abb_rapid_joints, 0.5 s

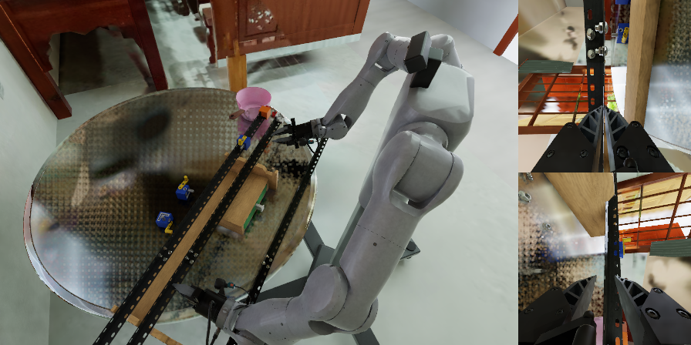R joints -41 -31 -24 -94 -10 14 -47, 426 -159 92, 86 47 -19, 21 0 98, 28. L joints 75 -32 -20 -48 11 -11 60, 448 506 86, 100 0 1, 1 -1 -100, 2. Camera 120 640 940, 26 -56 -78, -91 -42 0
T_ROB_R: MoveAbsJ [-41.0,-31.0,-24.1,-94.1,-9.6,14.4,-47.4], vmax, fine, tool0;
T_ROB_R: g_MoveTo 28.1;
T_ROB_L: MoveAbsJ [74.9,-31.8,-20.0,-48.4,10.5,-11.3,60.4], vmax, fine, tool0;
T_ROB_L: g_MoveTo 2.0;

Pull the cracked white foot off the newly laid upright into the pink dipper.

T_ROB_R: MoveAbsJ [-32.2,-18.1,-24.5,-99.5,-6.1,-3.7,-29.8], vmax, fine, tool0;
T_ROB_R: g_MoveTo 39.0;
T_ROB_L: MoveAbsJ [75.0,-31.7,-19.9,-48.5,10.4,-11.0,59.8], vmax, fine, tool0;
T_ROB_L: g_MoveTo 0.0;
